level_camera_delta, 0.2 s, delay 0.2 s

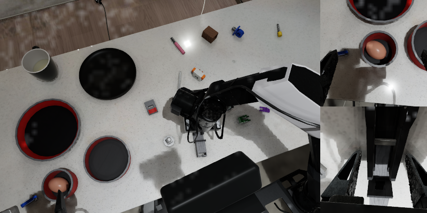R 124 704 160, 1 100 0, 100 -1 7, 54. L -286 561 -53, -32 62 71, 91 0 42, 101. Camera 718, 0 95 32, 100 0 0

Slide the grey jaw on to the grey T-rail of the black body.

R500486500500501501500 L500500500500500500500
